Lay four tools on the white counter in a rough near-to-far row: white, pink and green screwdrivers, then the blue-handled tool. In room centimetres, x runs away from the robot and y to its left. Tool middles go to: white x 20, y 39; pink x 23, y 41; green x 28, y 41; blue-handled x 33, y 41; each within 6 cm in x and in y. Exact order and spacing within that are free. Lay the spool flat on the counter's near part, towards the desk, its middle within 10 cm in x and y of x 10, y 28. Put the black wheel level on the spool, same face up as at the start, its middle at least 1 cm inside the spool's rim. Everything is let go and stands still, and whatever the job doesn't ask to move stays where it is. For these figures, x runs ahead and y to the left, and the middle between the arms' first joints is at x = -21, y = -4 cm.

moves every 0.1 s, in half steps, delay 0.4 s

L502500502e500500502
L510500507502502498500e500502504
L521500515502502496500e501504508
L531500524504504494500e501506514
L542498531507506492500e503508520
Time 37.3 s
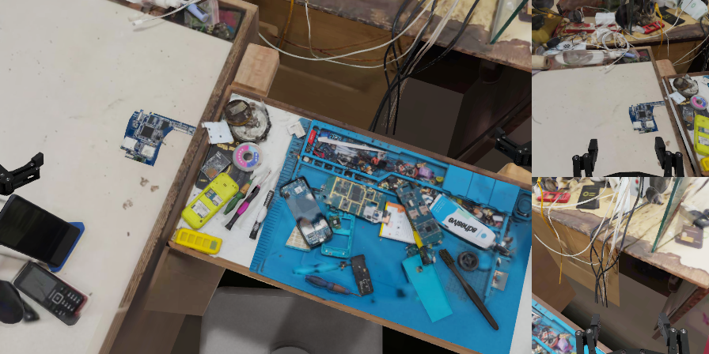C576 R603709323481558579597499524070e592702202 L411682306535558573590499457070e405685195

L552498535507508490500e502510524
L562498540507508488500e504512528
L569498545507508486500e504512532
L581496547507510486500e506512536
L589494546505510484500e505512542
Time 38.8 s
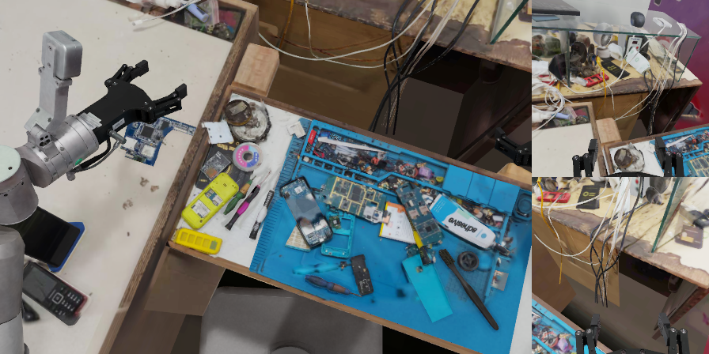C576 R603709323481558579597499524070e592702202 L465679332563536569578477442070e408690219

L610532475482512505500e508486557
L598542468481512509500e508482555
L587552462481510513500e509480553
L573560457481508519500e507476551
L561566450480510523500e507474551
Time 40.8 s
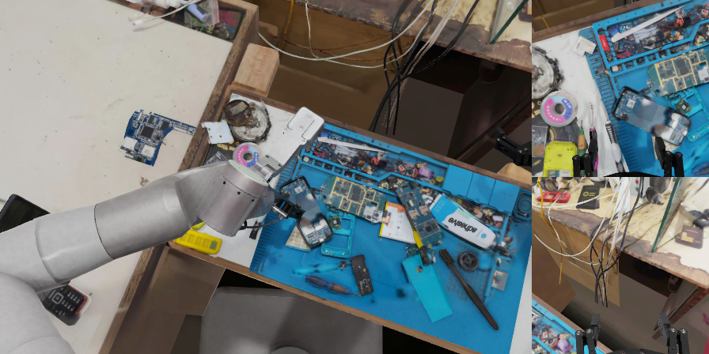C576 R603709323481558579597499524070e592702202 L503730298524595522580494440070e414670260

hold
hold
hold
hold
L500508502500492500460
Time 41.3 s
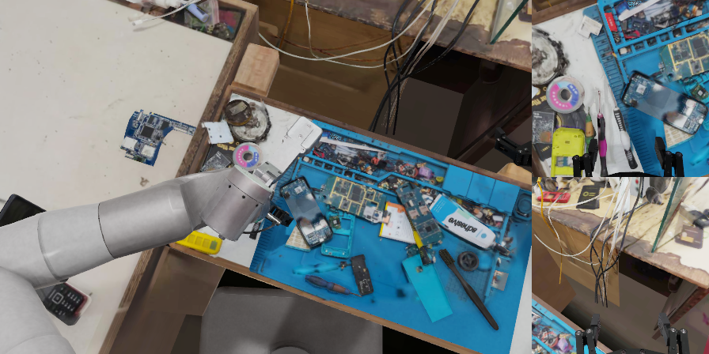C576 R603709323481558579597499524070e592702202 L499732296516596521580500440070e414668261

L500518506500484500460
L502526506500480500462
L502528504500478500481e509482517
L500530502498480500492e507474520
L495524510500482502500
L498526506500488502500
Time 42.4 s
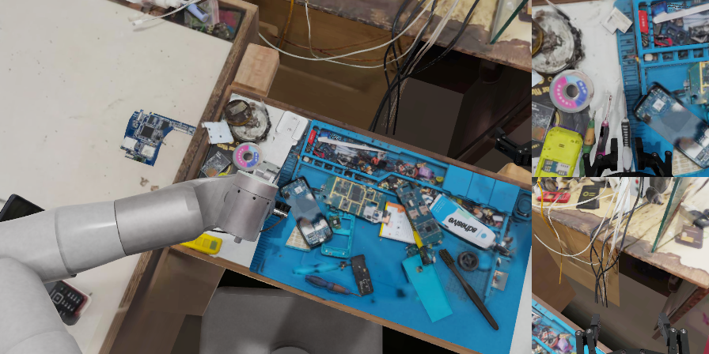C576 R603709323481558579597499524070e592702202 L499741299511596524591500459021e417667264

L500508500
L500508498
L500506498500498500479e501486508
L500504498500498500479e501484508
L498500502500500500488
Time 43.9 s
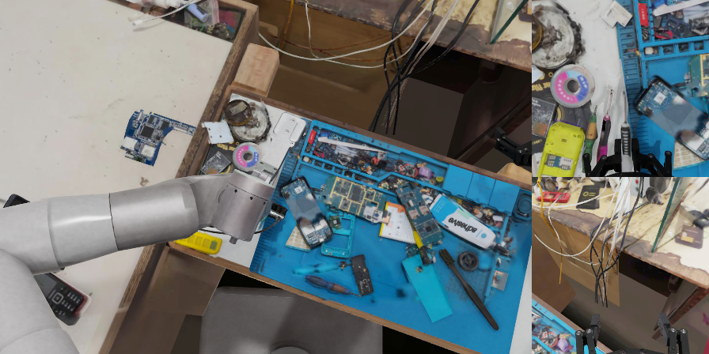C576 R603709323481558579597499524070e592702202 L496737298511597522590499456012e415660265

hold
hold
hold
L491500507e496496496
L467508522502494500490e487488487
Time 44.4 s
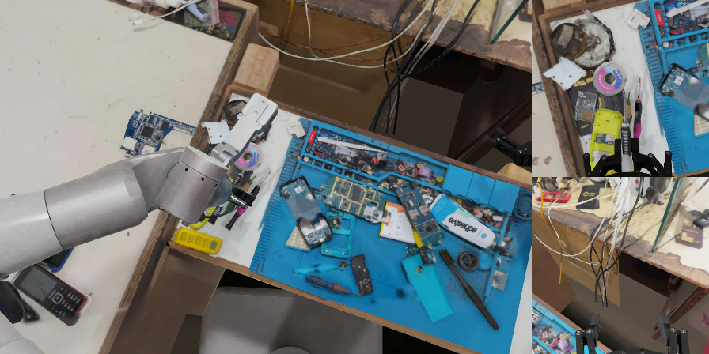C576 R603709323481558579597499524070e592702202 L484726301514597522585499448012e404649259

L427516543504486502490e476476474
L390520557504482504490e466466462
L360518561504478504490e461462451
L338518556502474504490e458464441
L325516541500474502490e460468433
L324516523500474500490e464474432
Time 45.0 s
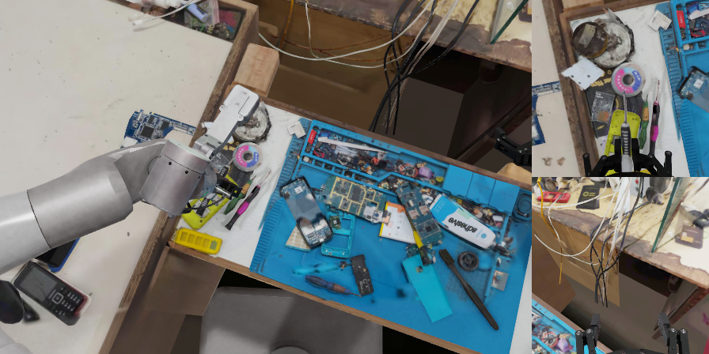C576 R603709323481558579597499524070e592702202 L476728307513596524588500452012e401646255

L335514505498474500490e470482432
L362514491496478500490e478490442
L397512485498484498490e483494455
L437508488498490498490e490496471
L472502496e497500488
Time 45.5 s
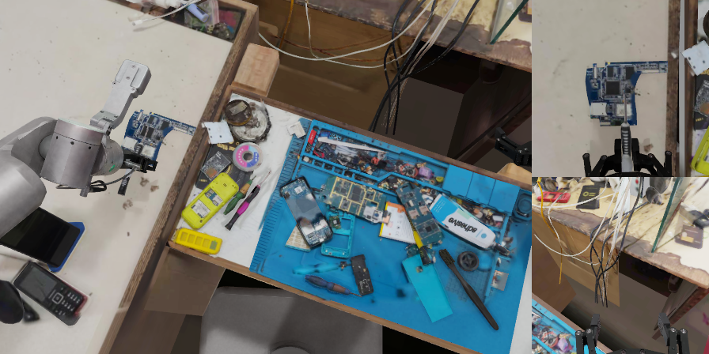C576 R603709323481558579597499524070e592702202 L436732316507596527595501470012e391638241

L494500500
hold
hold
hold
hold
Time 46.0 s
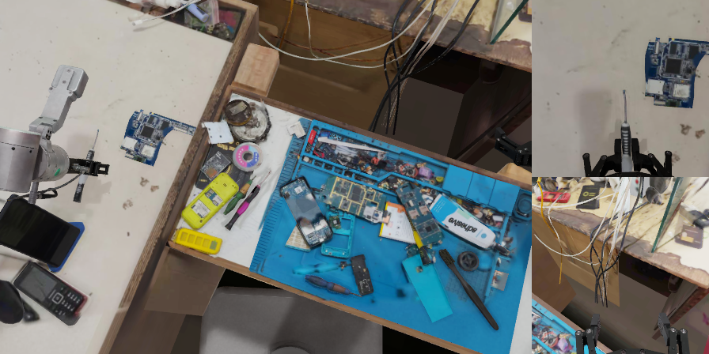C576 R603709323481558579597499524070e592702202 L418734314506597525598499479012e388637233

L498512500
L498524500
L500530498
L500532498
L500532498
L500534496
L500526496
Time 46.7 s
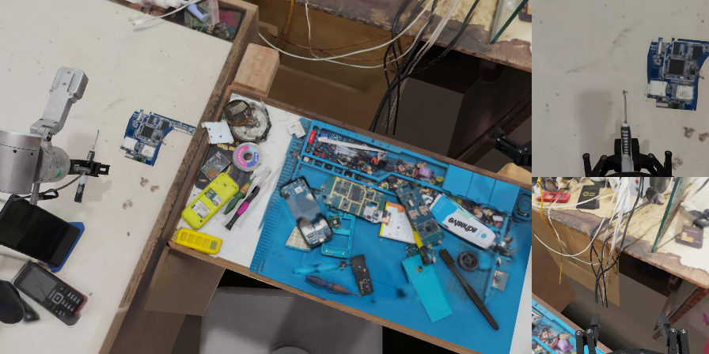C576 R603709323481558579597499524070e592702202 L418737314506596526598499479012e388637233

L500518498
L500512500
L500510498
L500506498500500500514
L500504500500500500509
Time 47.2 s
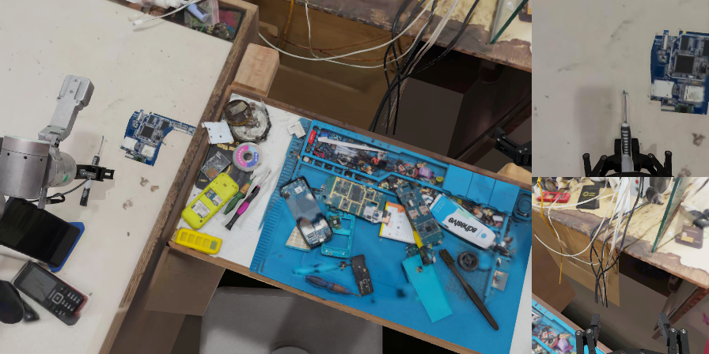C576 R603709323481558579597499524070e592702202 L418743314506596526598499479012e389638236

L500502498500500500506
hold
hold
hold
L500482500
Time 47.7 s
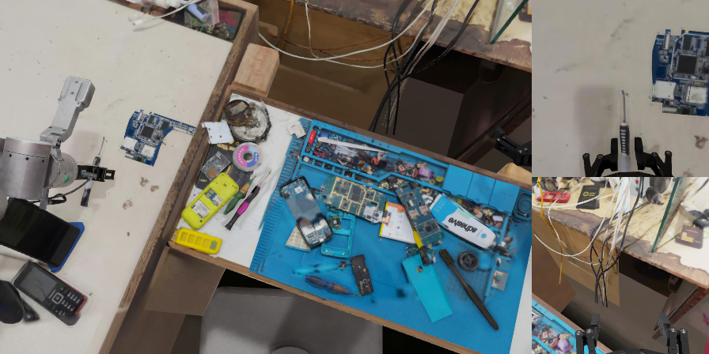C576 R603709323481558579597499524070e592702202 L418744314506596526598499479021e390638237

L500460500
L524434496
L549420487
L572418479
L578422475
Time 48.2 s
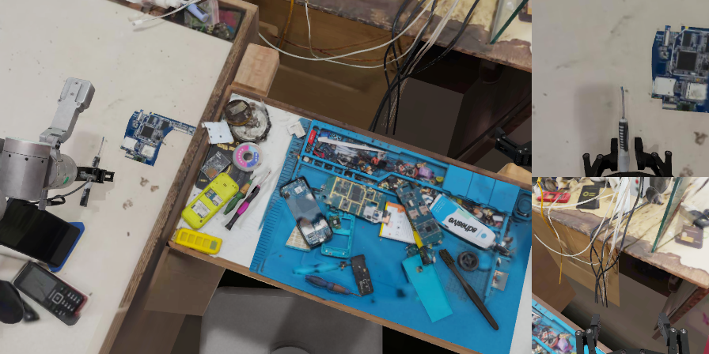C576 R603709323481558579597499524070e592702202 L418743313506597525598500479021e389638236

L551452485
L518482501
L500496504
hold
hold
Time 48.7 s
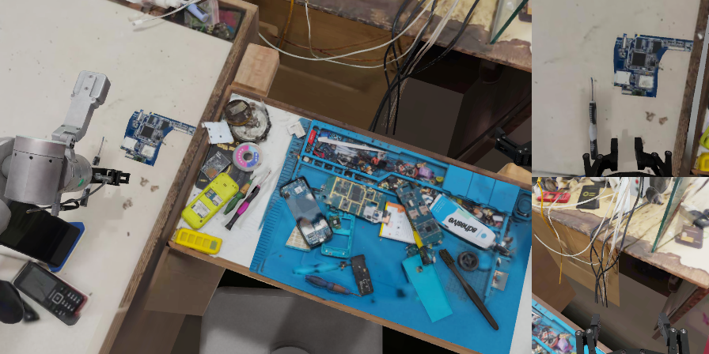C576 R603709323481558579597499524070e592702202 L431726308506597525598500480021e388636230

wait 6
L514502499498504500500e503498512
L550508497496512500500e512494539
L599518488492522501500e525488574
L636526473488532503500e542484601
L654534450486538505500e559482614
L649540429484538507500e573482615
L630540414481536509500e581484605
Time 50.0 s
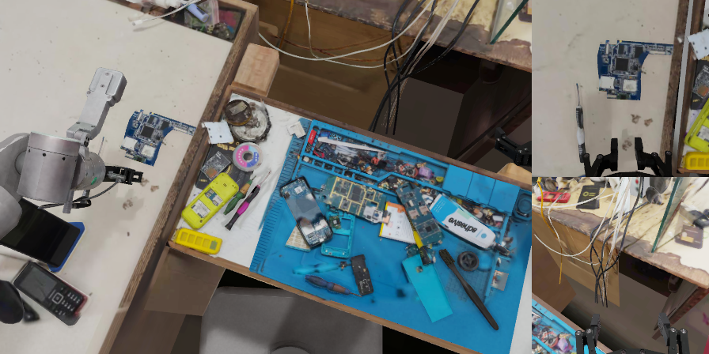C576 R603709323481558579597499524070e592702202 L438725308507597524597499475021e390635235

L602536412483532511500e582488590
L571530424487526511500e570492567
L541520449493518508500e546496539
L516510475498508504500e519498515
L503504488
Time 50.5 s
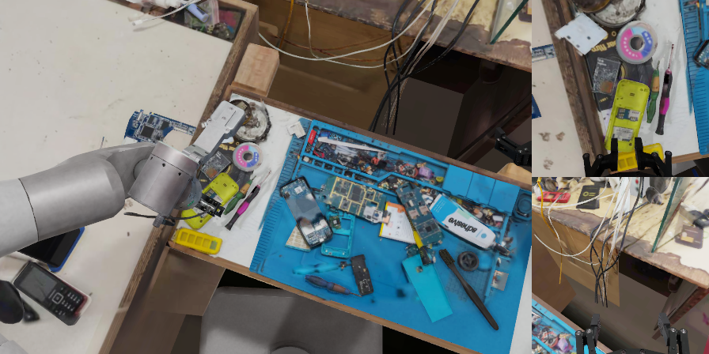C576 R603709323481558579597499524070e592702202 L473733295507599509586499449021e404631260

L498504494
L498504494
L498502494
L500502494
L500502496
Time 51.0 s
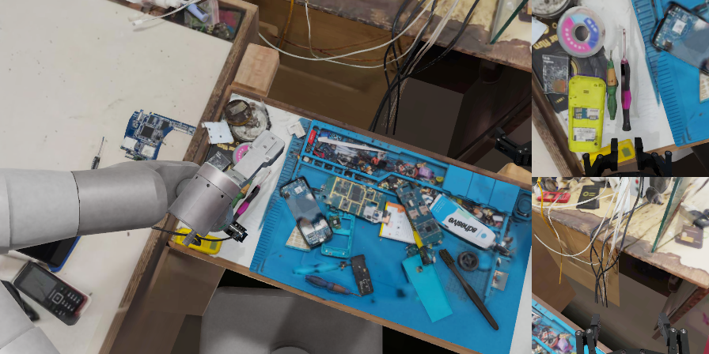C576 R603709323481558579597499524070e592702202 L480736287503600505581500441021e413630269

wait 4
L502510500
L504518502
L502522504
L502524506
L500524504
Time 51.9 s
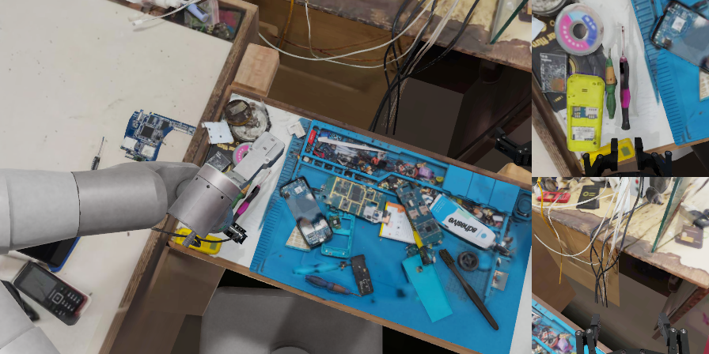C576 R603709323481558579597499524070e592702202 L480736286503600505580500440021e414630269

L500524502
L498522502e498524500
L498520502e496524498
L500514502
L500510504
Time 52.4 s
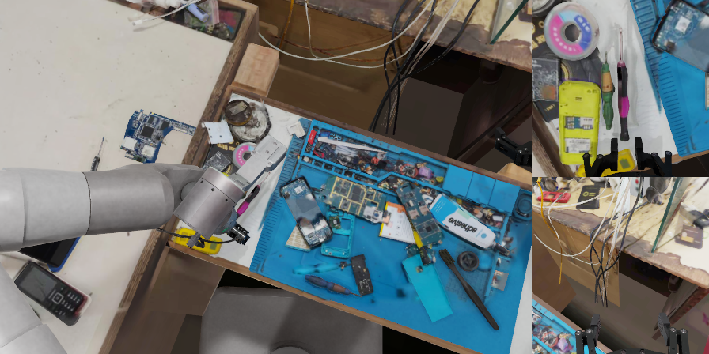C576 R603709323481558579597499524070e592702202 L481742287503600505580500440021e415633270

L500506506
L500504506
L500502506500500500479
L500500504500500500479
L500500504500500500489
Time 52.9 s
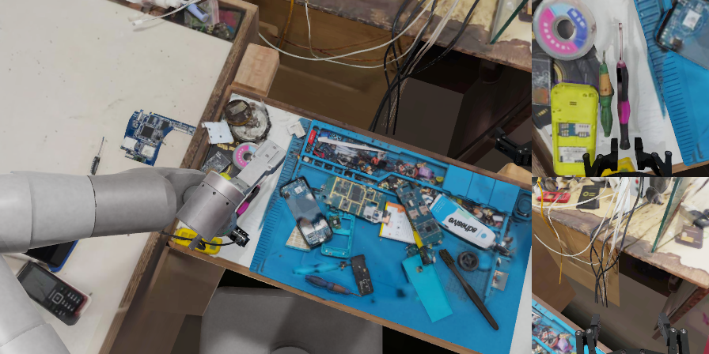C576 R603709323481558579597499524070e592702202 L481746286503600504580500440021e415637271

L500500504500498500489
L500500504500498500489
L500480504
L500460502
L483444509502508498490
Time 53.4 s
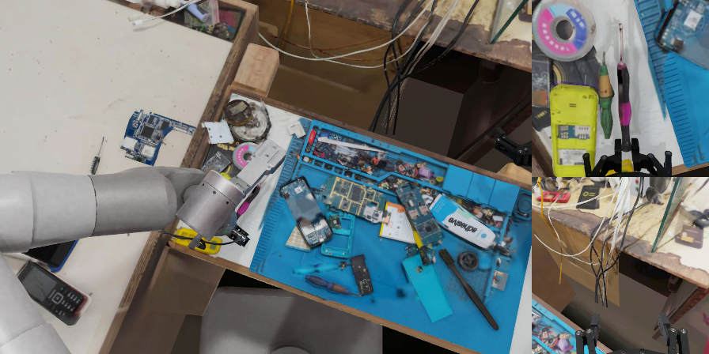C576 R603709323481558579597499524070e592702202 L481746287503600504580500440012e415637270

L465442516502514498490
L449446521502516498490
L442450522502518498490
L465468514502510500490
L491486507
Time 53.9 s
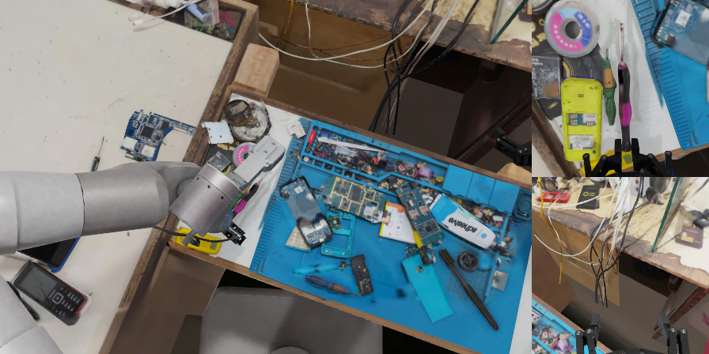C576 R603709323481558579597499524070e592702202 L479739287503600503578499437012e412633268

L502496500
hold
hold
L479500519500492500490e491498489
L418502561502474500490e472498466
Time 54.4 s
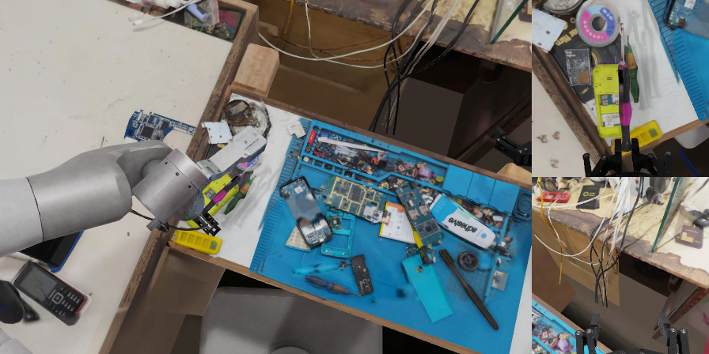C576 R603709323481558579597499524070e592702202 L470732290504600504571500430012e404630260

L331504603504452500490e450498435
L261502605502436502490e439500414
L233502567500430502490e444508406
L260504523498438500490e455512415
L338504496498458500490e472510442
L430502493500482500490e490504475
L486500497
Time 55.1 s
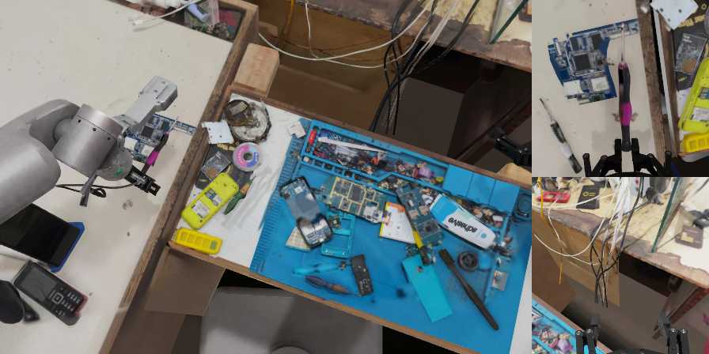C576 R603709323481558579597499524070e592702202 L436732307503600506590500456012e396630249

hold
hold
hold
hold
hold
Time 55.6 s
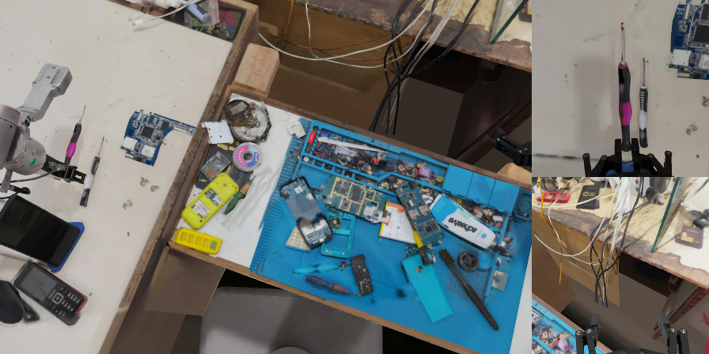C576 R603709323481558579597499524070e592702202 L409732308501600506598500479012e390631238

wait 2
L498512500
L500522500
L498530498
L498530498
L498530498
L498530498e501518508
L498530498e501520508
L498530498
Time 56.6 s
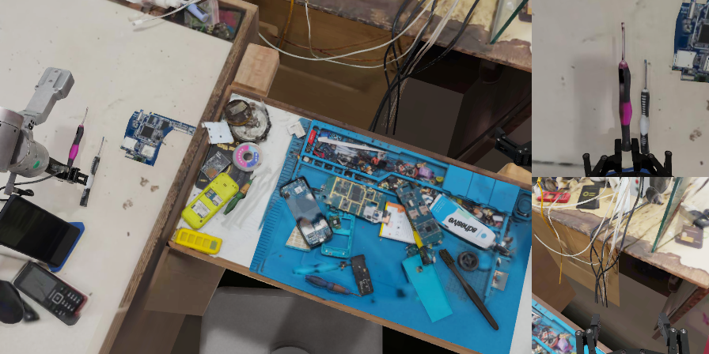C576 R603709323481558579597499524070e592702202 L409736308502600506598500479012e391632239

L498524498
L502516500
L500512500
L500508500
L498504500498500500514
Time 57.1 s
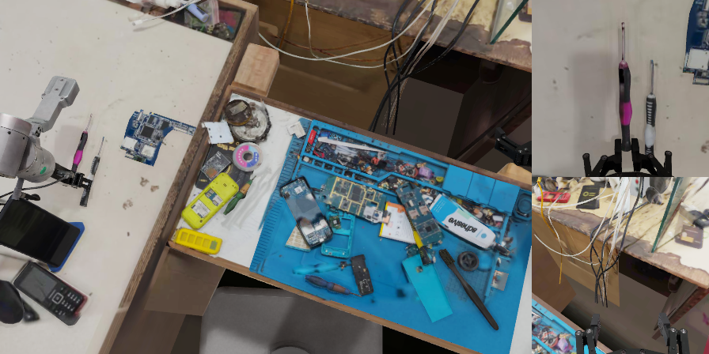C576 R603709323481558579597499524070e592702202 L408743308502600506598500479012e392634241

L500502500498500500509
L498502500500500502506
hold
L502502498
hold
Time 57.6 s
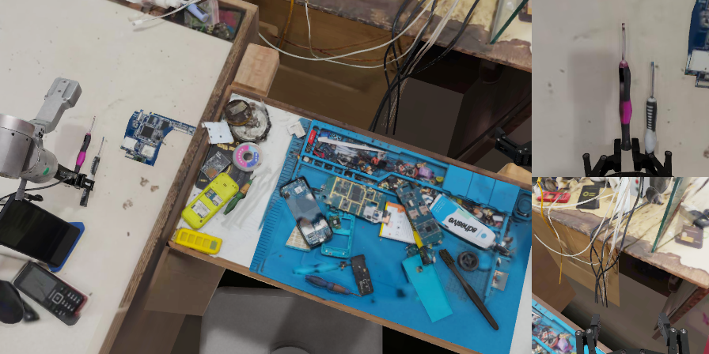C576 R603709323481558579597499524070e592702202 L409745308502600506598499479016e392635242

L500482500
L500460500
L525434510502500498540
L551420515502500498540
L573420521504500500536
L581424521504502500517
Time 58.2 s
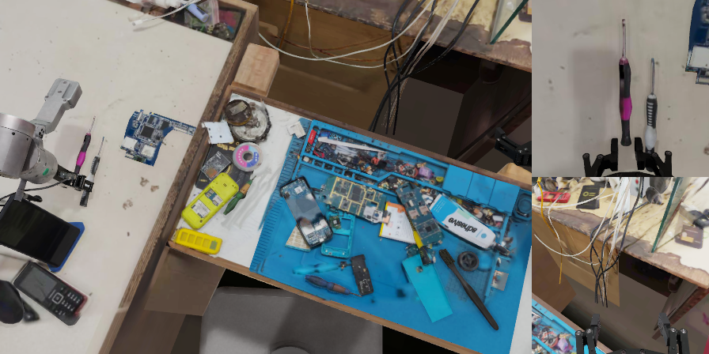C576 R603709323481558579597499524070e592702202 L408743307501600504598500479020e392634242

L553454515502504500506
L517482511
L500498504
L498498502
hold
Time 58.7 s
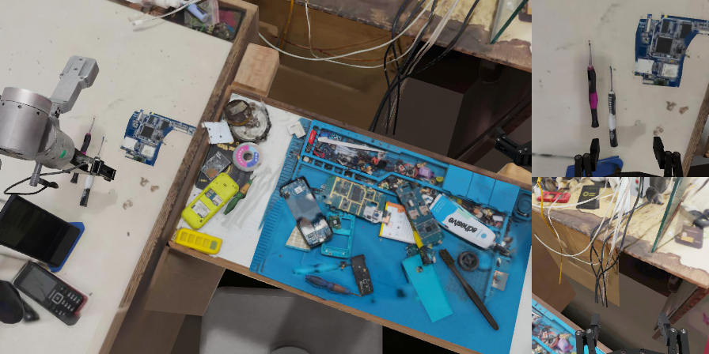C576 R603709323481558579597499524070e592702202 L422727309502600504598499480067e392631242

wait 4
L507500509502502502500e503500508
L532502530504508504500e518500533
L577506555508514507500e538504569
L624514568509520509500e560514594
L670526561508524505500e579532605
L706538539504524498500e591550604
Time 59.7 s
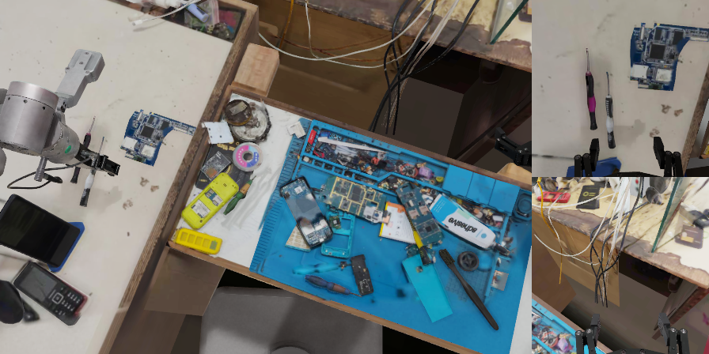C576 R603709323481558579597499524070e592702202 L424725312500600506598501478067e394630245

L720544508501522492500e598562591
L710542482497518488500e594566570
L672534469495512488500e577560547
L610522473497508490500e550540525
L549510487498504496500e521518509
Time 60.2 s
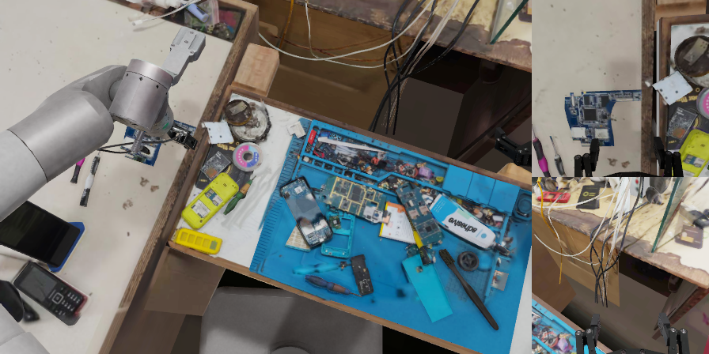C576 R603709323481558579597499524070e592702202 L461730326498599514593507463067e410636266

L512502497
L506500500
hold
hold
L504500498
